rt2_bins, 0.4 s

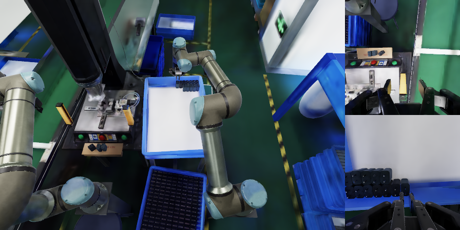R 795 -58 104, 10 1 -100, -1 100 1, 13. L 340 643 337, 8 0 -100, 0 100 0, 59. Camera -145 -28 1070, 54 0 -84, 2 -100 1

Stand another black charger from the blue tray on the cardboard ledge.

0 127 128 109 128 128 128 217 128 128 128 128 128 128 81
